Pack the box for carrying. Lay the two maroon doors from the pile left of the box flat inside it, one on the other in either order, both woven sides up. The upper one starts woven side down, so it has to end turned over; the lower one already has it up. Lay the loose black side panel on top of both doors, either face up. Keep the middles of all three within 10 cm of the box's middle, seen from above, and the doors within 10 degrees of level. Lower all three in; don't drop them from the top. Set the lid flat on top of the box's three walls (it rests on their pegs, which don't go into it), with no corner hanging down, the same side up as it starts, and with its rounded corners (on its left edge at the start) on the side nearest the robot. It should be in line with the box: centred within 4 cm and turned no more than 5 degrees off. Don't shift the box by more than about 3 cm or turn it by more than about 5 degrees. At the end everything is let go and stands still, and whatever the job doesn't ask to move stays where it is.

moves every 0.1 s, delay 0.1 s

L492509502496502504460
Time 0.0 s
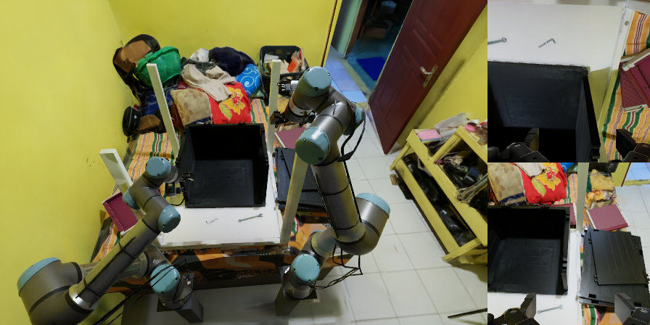C549 R544648427495588547600502508087 L428722418498588548400502492088

L484518505493503508460
L470535509486507515460
L458548512480510520490
L446561516474515523472
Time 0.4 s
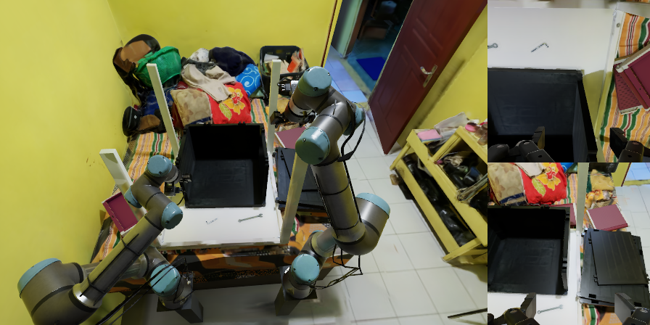C549 R544648427495588547600502508087 L425726419494590543400495495069

L438569518469518525487
L432575518465521523500
L428578518463523521500
L425580517462525517500
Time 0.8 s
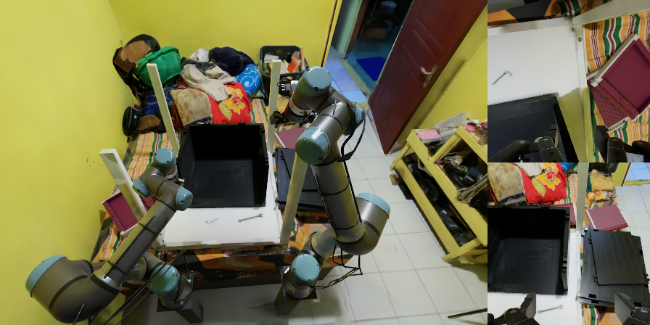C549 R544648427495588547600502508087 L411742423479595523404476513048

L424581516461526513500
L422582514462526508500
L421582512463526503500
L420584509466525499500
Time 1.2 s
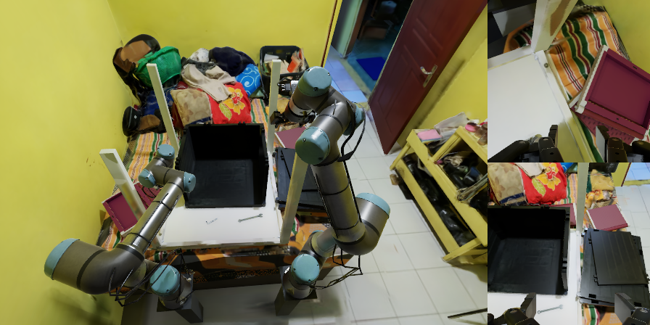C549 R544648427495588547600502508087 L393762426470595497413473541048

L419585507468524495500
L421588502472521493500
L424590497475519492500
L434588491481515492500
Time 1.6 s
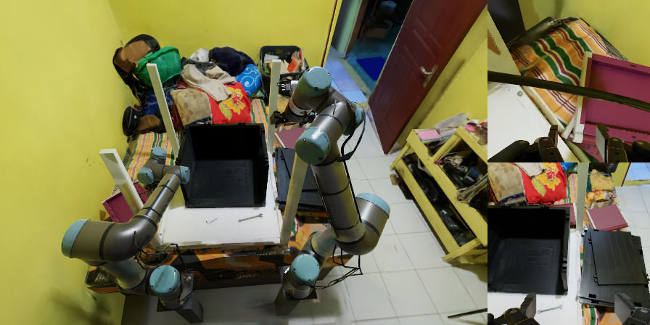C549 R544648427495588547600502508087 L374782428470592477423490563048

L443586485485512493500
L458573483490508495500
L469561483494505497500
L481542487497502499500
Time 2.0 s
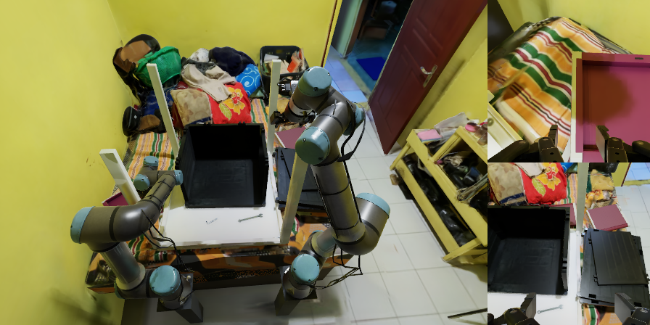C549 R544648427495588547600502508087 L360802425472591468430504571048

L489526491
L494514494
L497507497
L498504498
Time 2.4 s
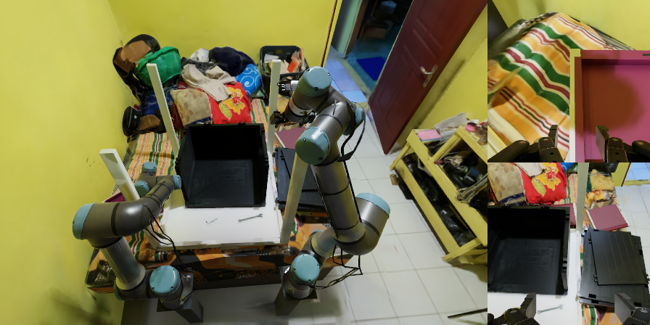C549 R544648427495588547600502508087 L356810423472590467431505572048

L499502499
hold
hold
hold
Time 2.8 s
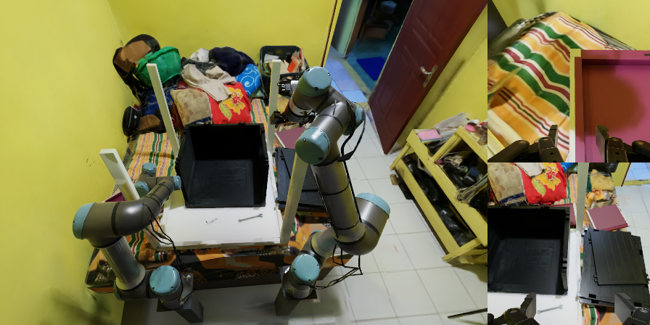C549 R544648427495588547600502508087 L356811422472590467431505572048

hold
L498505499
L495511497
L491521494
L488529490
L487533489
L487534488
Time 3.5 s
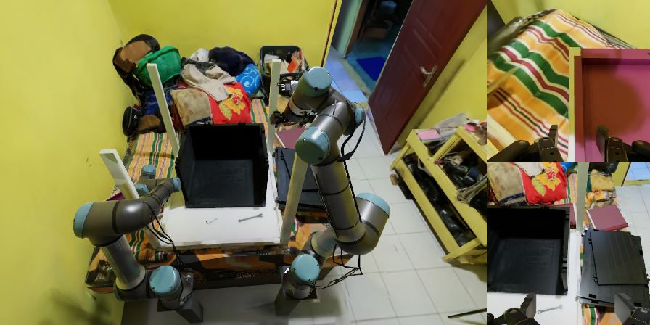C549 R544648427495588547600502508087 L354815421472590467431505572048

L489530489
L491527490
L494519493
L496512496
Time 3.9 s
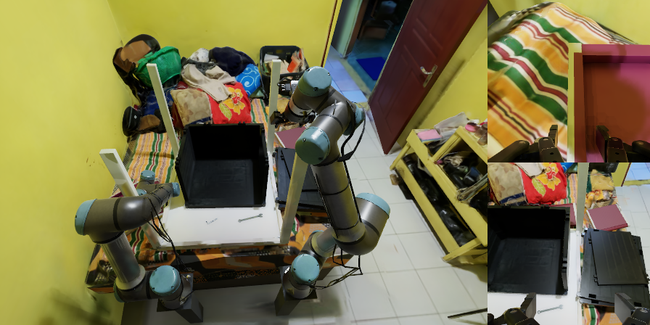C549 R544648427495588547600502508087 L351822419472590467431505572048

L498507498
L499503499
hold
hold
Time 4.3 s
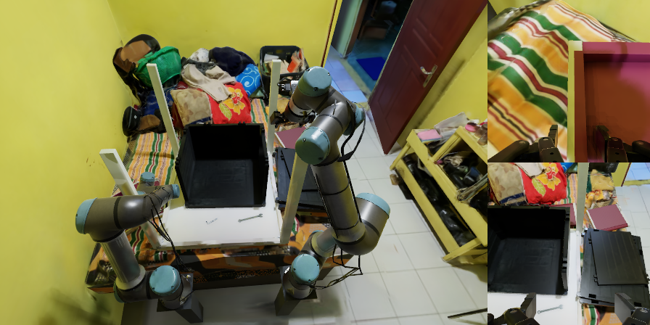C549 R544648427495588547600502508087 L351825418472590467431505572048

hold
R500500500500500500460 L500501499500501500460
R500500500500500500460 L499502499500501500460
R500500500500500500460 L499501499500501500460
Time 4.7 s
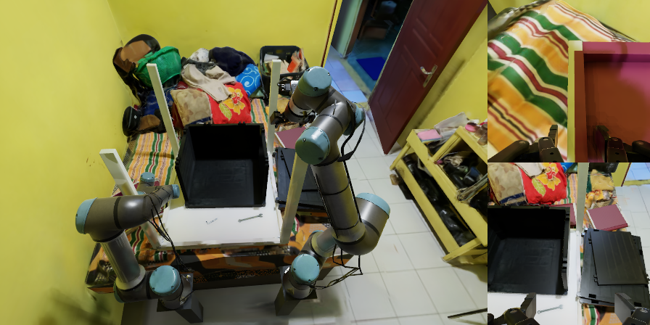C549 R544648427495588547600502508087 L351825418472590467431505572048

L500501500
R500500500500500500460 L500487500500500500464
R500500500500500500470 L500473500500500500478
R500500500500500500484 L502450501500501498478
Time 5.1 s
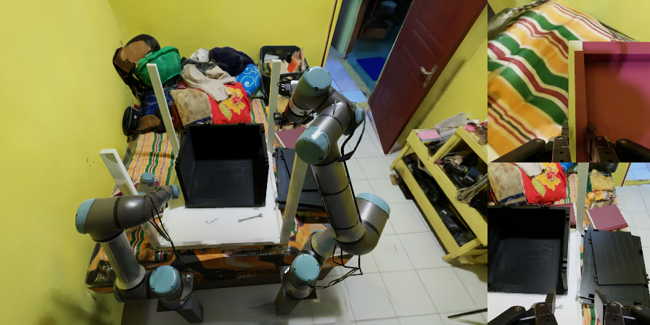C549 R544648427495588547600502508048 L350825417472590467431506573022

R500500500500500500485 L504429504500502497478
R500500500500500500494 L510412505499505493490
L516399506497508490490
L524392508497512486490
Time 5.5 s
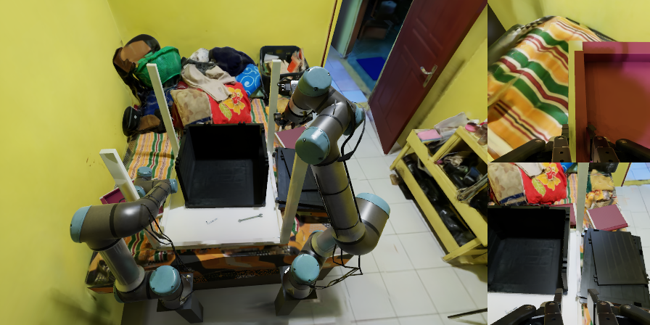C549 R544648427495588547600502508032 L351810418474590466433508574022

L530388509496515483490
R491506500502498501500 L535388510497518480490
R482512500504496503500 L540388511498520478490
R465523499508493506500 L543390512499521477490
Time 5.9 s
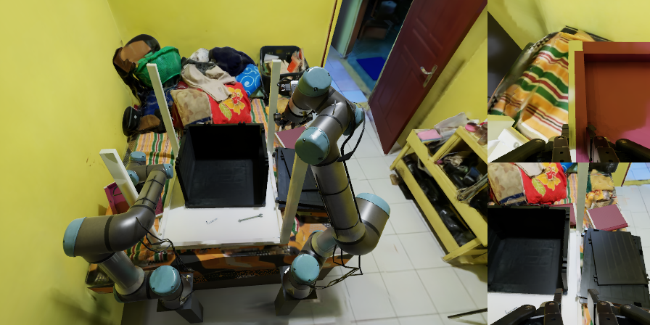C549 R543648427495588547600502508032 L358785420482592466444519580022

R451533498512490509500 L545392512501521476490
R437545496516486512500 L547395512503521476490
R427553495519483515500 L548397512504521475490
R421560494522481517500 L550399512506520475490
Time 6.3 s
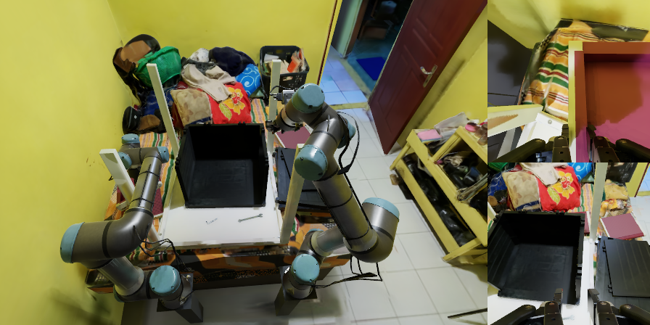C549 R533655427485583554598507516032 L368759423495595468463528589022

R418564493524480519500 L551401512507520474490
R420566491526479520500 L552405511509520473490
R423567489527478521500 L553409511511520473490
R429565488527478521500 L554415510512519472490
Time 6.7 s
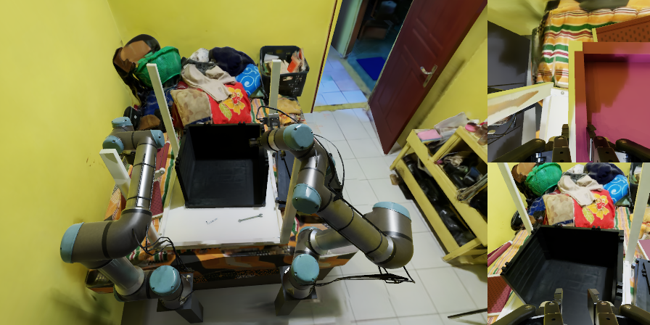C549 R513670425464567565592517534032 L380736427511596473485528595022

R435564486528478521500 L556419509514519471490
R442561486527479520500 L558425507514518469490
R447559485527480520500 L560430505514517467490
R453557484527481518500 L563440503512517465490
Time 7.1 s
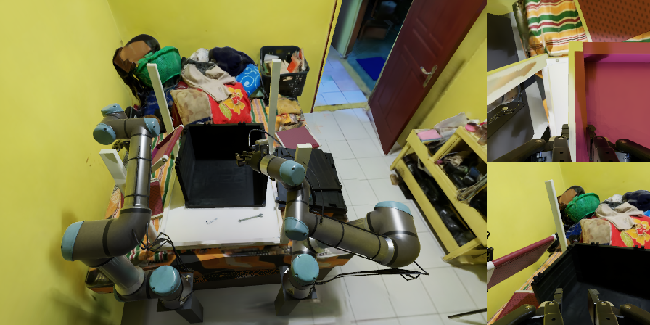C549 R496685422441543568580523555032 L393716429530593480506519598022

R457555484527481517500 L566448501509517463490
R460554484527481515500 L570459499504516461490
R461553484527481514500 L573468498499516459490
R461551486528480513500 L576478497493514457490
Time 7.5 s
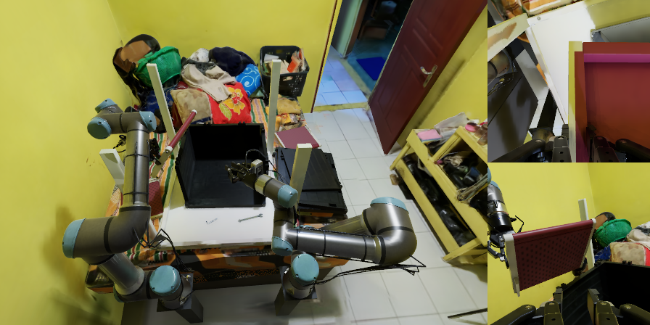C549 R484699419426519564567520572032 L409704430554582481524506597022

R460550489528480512500 L578485497489513457490
R456542496526480510500 L575492497487511459490
R453535503523481508500 L572496497486510461490
R456524509517486505500 L560499497487507467490
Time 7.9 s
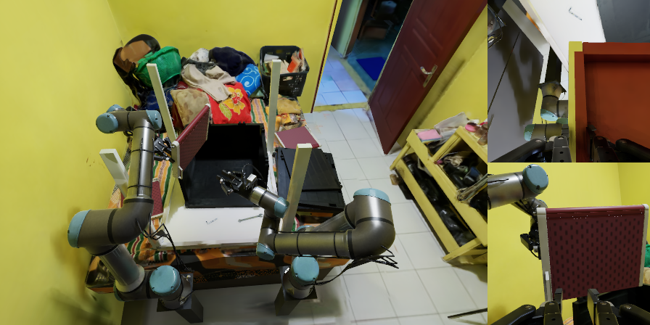C549 R473710416415498553552509585032 L427700429576556468537502593022

R459514514512491503500 L550500498489505473490
R471507513507495502500 L534500499493503482490
R481503510504498501500 L522500500495502489490
R489501506 L512500500498501494490
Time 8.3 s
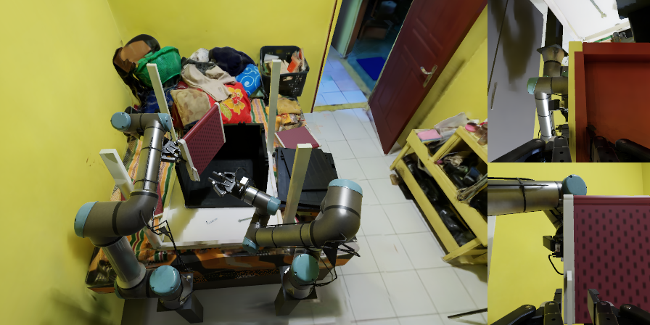C549 R463714418411490543544501590032 L439700429585534460543501590022

R495500504 L507500500499500497490
R498500502 L504499500
L502499500
L502499500
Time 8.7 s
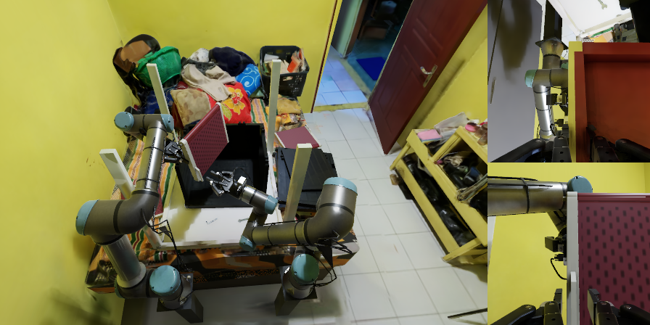C549 R461715419410489543543500590032 L441701429586530459543500590022

hold
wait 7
R494499503
R488499507
R479498512
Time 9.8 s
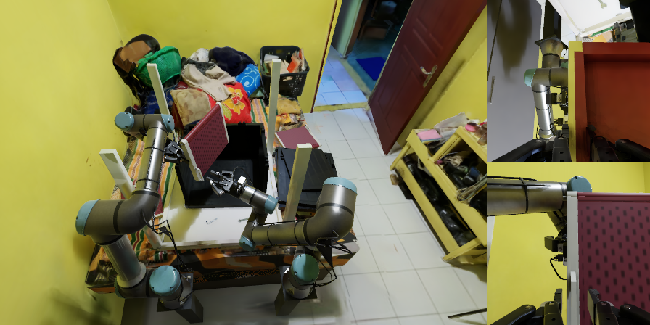C549 R461714419410489543543500590032 L442700429586530459543500590022

R472498516
R469497517
R468497517
R471497515
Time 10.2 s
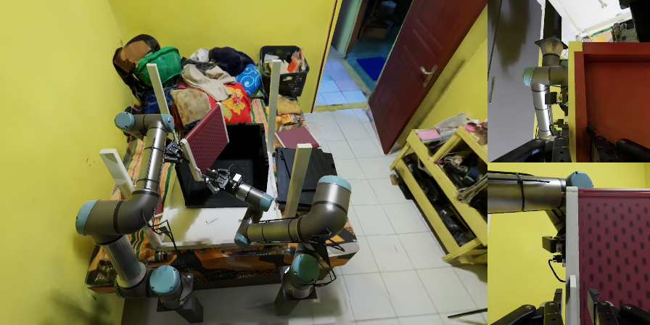C549 R455714422410489543543500590032 L442700429586530459543500590022

R474498513
R482499510
R488499506
R493500504
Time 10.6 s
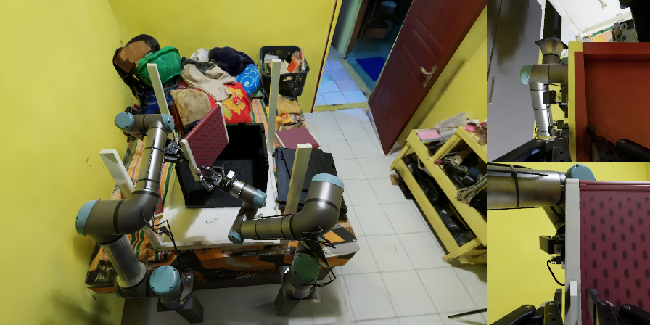C549 R449713425410489543543500590032 L442700429586530459543500590022

R496500502
R498501501
R498501501
hold
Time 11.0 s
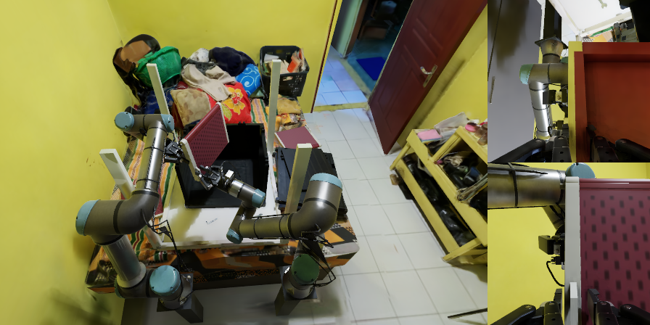C549 R448713426410489543543500590032 L442700429586530459543500590022

hold
hold
hold
R500499500500500499468
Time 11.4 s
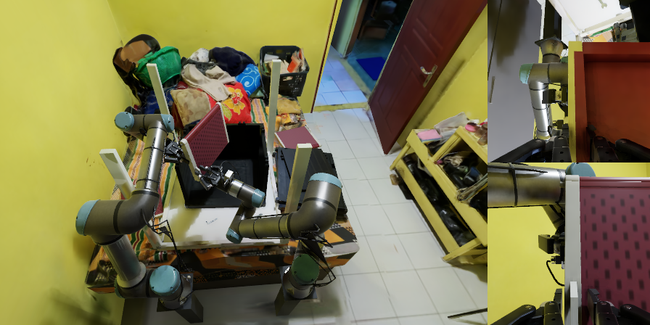C549 R448713426410489543543500590032 L442700429586530459543500590022

R499499500500500499468
R499499500500500499468
hold
R500499500500500500480
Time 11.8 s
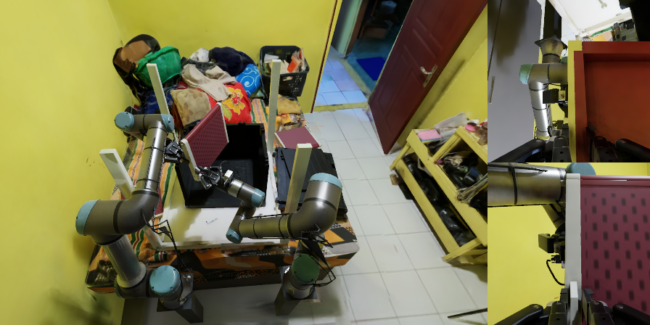C549 R447713426410490543543500590014 L442700429586530459543500590022

R500499500500500500491
R500499500500500501491
R500499500500500501491
L499500499500501500523
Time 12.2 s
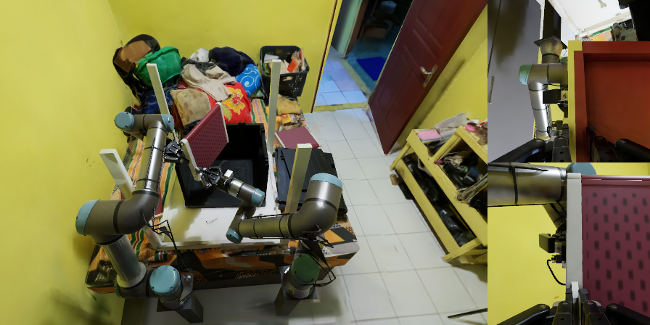C549 R447713426410490543543499590009 L442700429586530459543500590022

L498500499499501500523
L487496505500501500523
L476492511499500501523
L459485517502502503520
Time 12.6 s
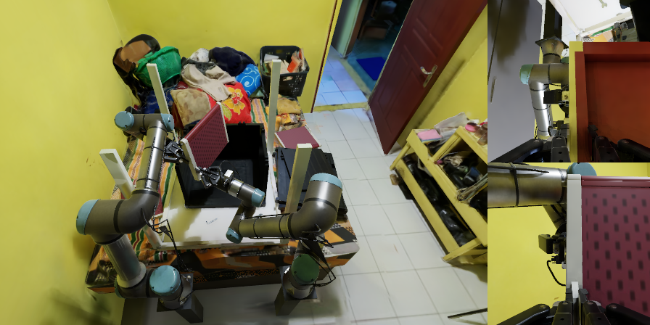C549 R447713426410489543543500590009 L441700429586530459543500590034

L445479521504503506500
R505511504499499494491 L444474508513507517500
R511520509498499488491 L446471494521511527500
R521537516496499478491 L457470474528512535500
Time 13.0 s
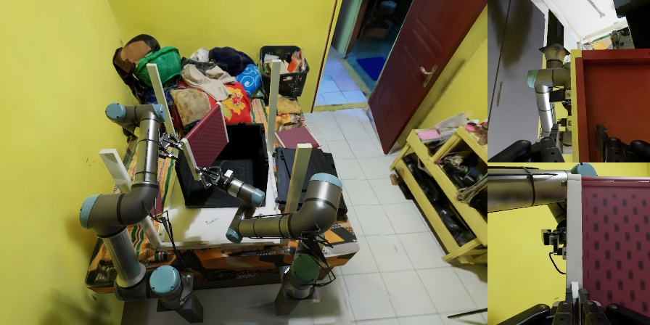C549 R448713427410490543543499590009 L430695433583536458546499589045

R530551522495498470491 L466470460533513541500
R539564527494497462491 L474468448537511543500
R546573530493496457491 L480468440538510544500
R552577531492495455491 L481467433539508544500
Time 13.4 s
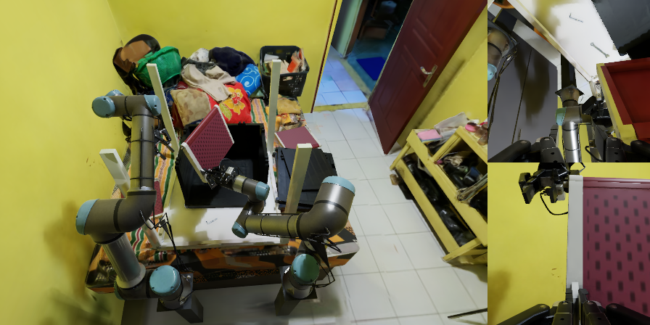C549 R453724432410512542541492591009 L421688423561570463557494582046

R556579531491493453491 L482467428539506543500
R558578530490492454491 L479465421538501540500
R560577529489490454491 L476464415536496537500
R561576527489489455491 L472455412529491530500
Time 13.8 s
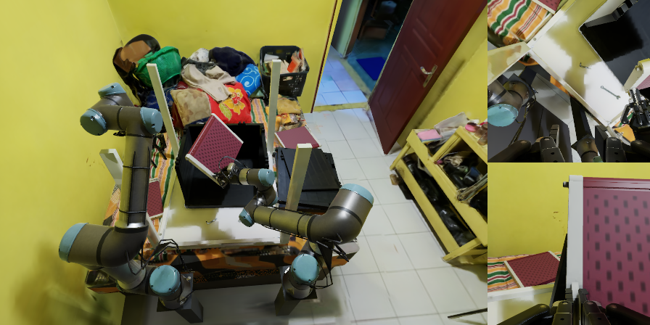C549 R465744440420549536532484593009 L417680406527595486564493576046

R562575526488487455491 L468447411522486525500
R562575524487486457491 L468433419519485514500
R561577523487485458491 L468421427518484506500
R558580521487485461491 L473409445524488494500
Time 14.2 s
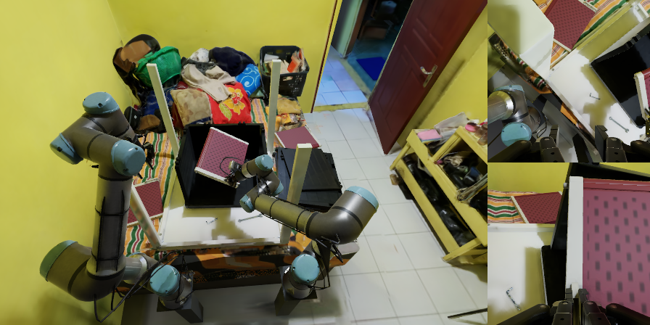C549 R479762447442578523516483597009 L412667384505600508559491580046

R554583519487486464491 L478401459530492484500
R544584514489488471491 L479396466535496477500
R535584509490490478491 L479393469539498473500
R523573504493493485491 L475391463541499471500
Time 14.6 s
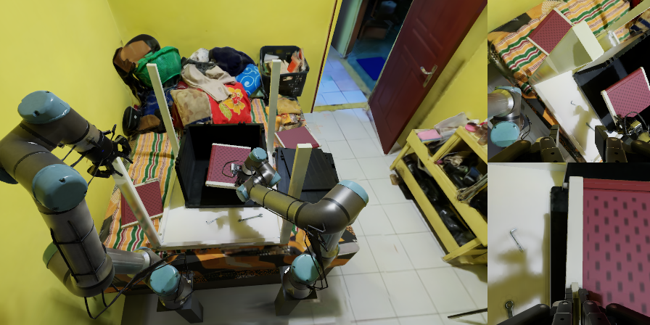C549 R492782452466594509500490600009 L406644373513594531550467580046

R515562500496496491491 L470390457542500471500
R509543499498498495491 L465393449542502470500
R505528498 L461396442542504470500
R503516499 L458402438541510468500
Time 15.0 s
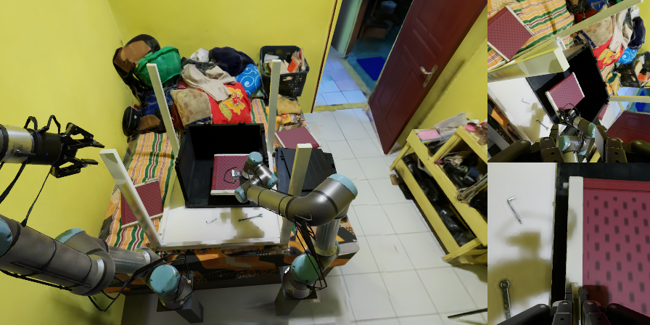C549 R496797453475597504495494600009 L400617363533572561538431561046

R502508499 L455407436540515467500
R501504499 L453424447534519467500
R501503499 L453440460527522467500
R501502499 L462464481517522471500
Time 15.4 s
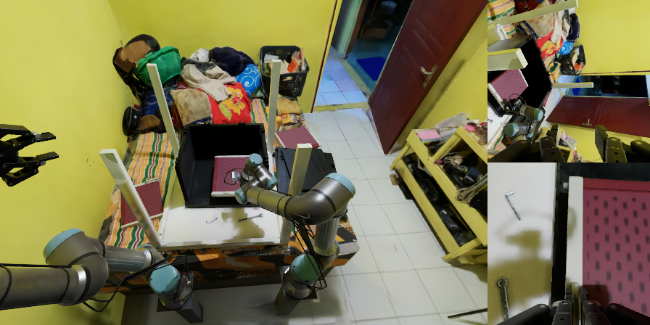C549 R496800453476597504495494600009 L390595349555537575521407530046

L473482499509521476500
L485495510503517482500
L493502515500513487500
L498503513499508492500
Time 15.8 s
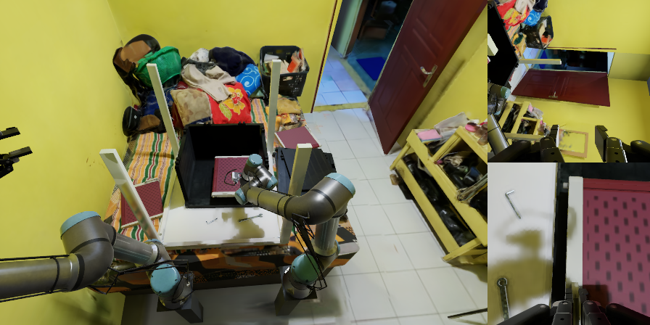C549 R497800453476597504494495600009 L382589346573515567504402517046

L500503509499505496500
L501502506499503498500
L501501503
L501500502
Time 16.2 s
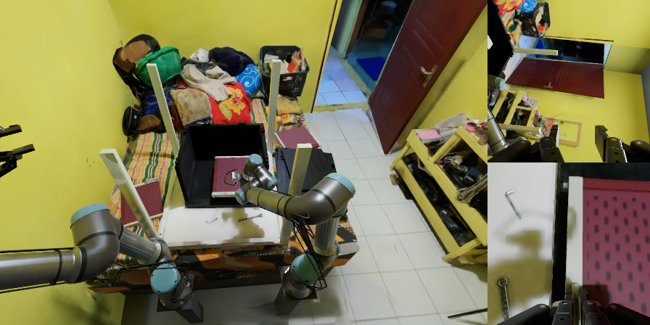C549 R497800453476597504494495600009 L382589348577511563500402517046

hold
hold
hold
hold
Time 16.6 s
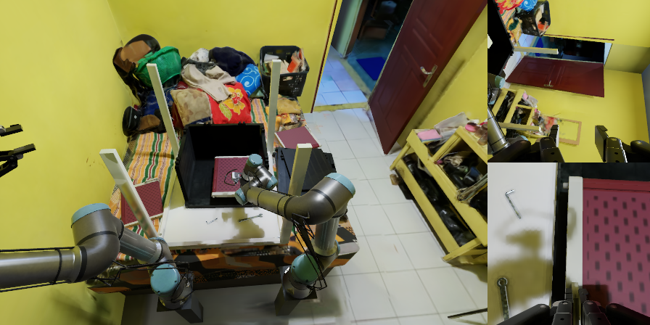C549 R497800453476597504494495600009 L382589349577512562500402518046

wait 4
R500506500
R500513500
R500523500
R501533499500499500491
R501535498
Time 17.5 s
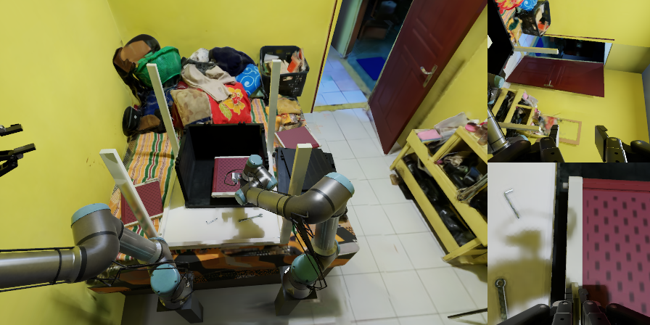C549 R497802453476597504494494600009 L382589349577512562500402518046

R501534498
R501530498
R501525498
R501518498
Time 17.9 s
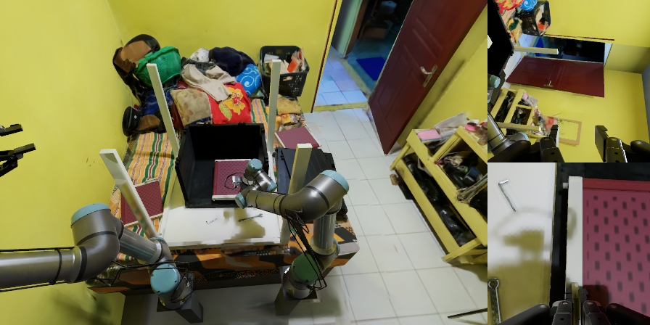C549 R497810453476597504494494600009 L382589349577512562500402518046

R501512498
R501508498
R500505499
R500503499
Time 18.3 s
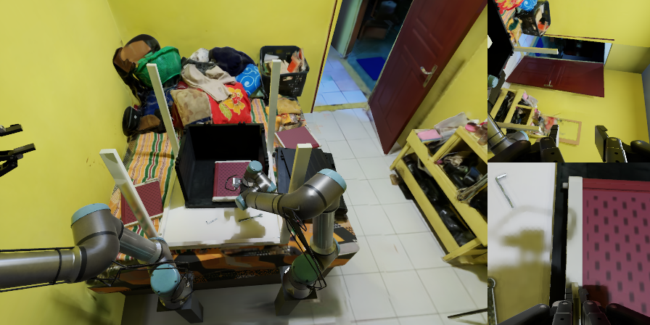C549 R497813452476597504494494600009 L382589349577511562500402518046

hold
hold
hold
hold
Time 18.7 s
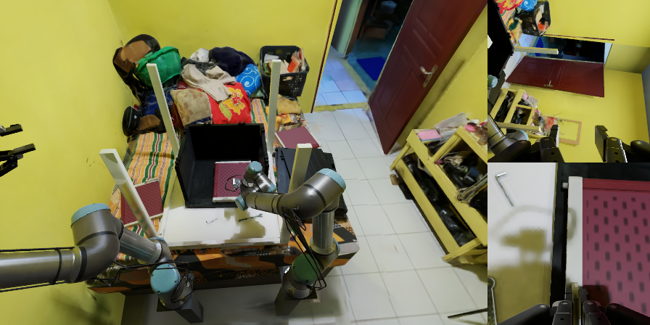C549 R497814452476597504494494600009 L382589349577511562500402518046

hold
R500498500500500500540 L503509510500500505475
R500497500500500500540 L507518519500501511475
R500497500500500500540 L512533536500502520476
R500497500500500500540 L517546550500503528490
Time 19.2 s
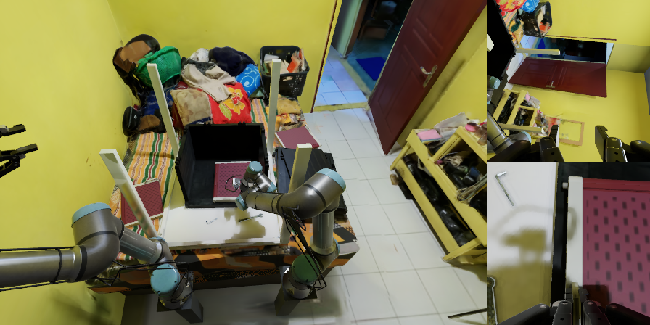C549 R497814452476597504494495600014 L383591351577514562504402518040

R503485500500500500540 L522559564501504536487
R506473499500500500533 L526567573501504542500
R511450497500501498519 L527572578502505546500
R516431494500502496517 L528575580502506548500
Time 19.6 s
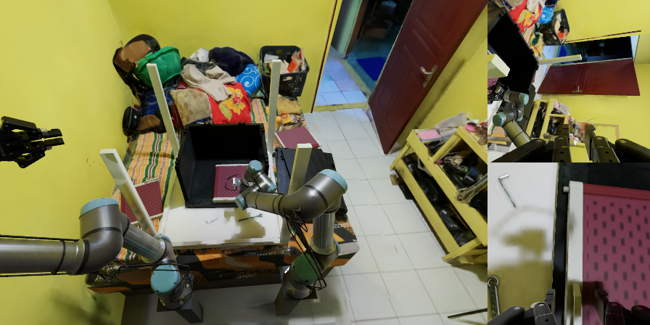C549 R497811452476597504493495600053 L387604365572535560531407518021

R523414490498505493510 L528576580503506550500
R527402486497508490500 L528576580504507550500
R532395482495511487500 L529575579507507550500
R535391478493513485500 L529574578508508550500
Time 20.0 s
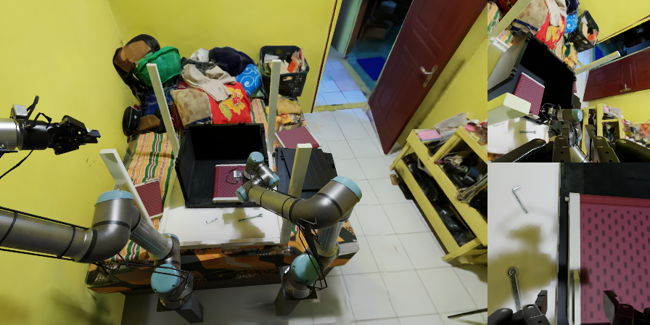C549 R502792450481598503497496600066 L393623384555561557566427515021

R539390475492516484500 L528571576511509549500
R543391474491517483500 L527569574513509548500
R547392473491520482500 L525566572514509546500
R550393473491522481500 L524563570514508545500
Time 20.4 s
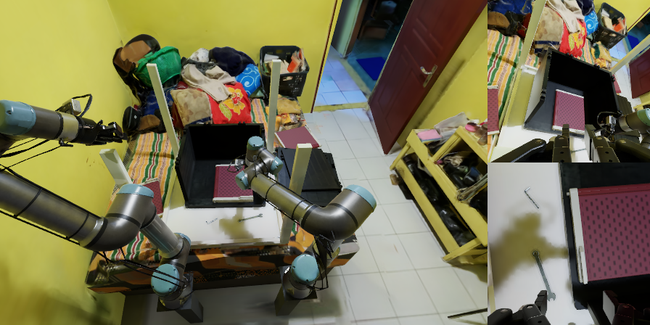C549 R511766445495600498509502600066 L400642403529576558591460506021

R554394474493525481500 L520558569512506542500
R558396475495527481500 L516553567510503539500
R562398477497530481500 L511549568507499537500
R566399478500532482500 L509546568505496535500
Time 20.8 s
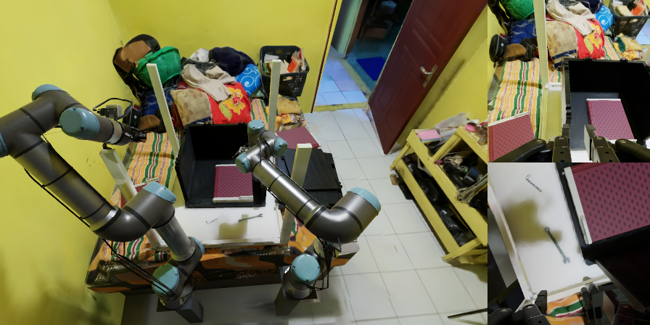C549 R523740439510599491529506596066 L404658418505578562600495499021

R569402478504534483500 L506547572503491535500
R572405477507535484500 L504549575501488535500
R577413477512538489500 L499556581499486534500
R581418476516540494500 L496562584497485533500
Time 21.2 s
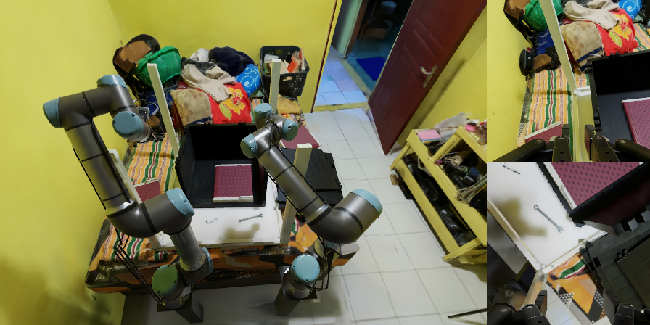C549 R539717434521597489554497584066 L404670434478575562597525504021

R585430478517544501500 L489568586494487527500
R588440480517546507500 L483573587491489521500
R590453484515549513500 L478577586490491516500
R590462487514550517500 L473580585488493513500
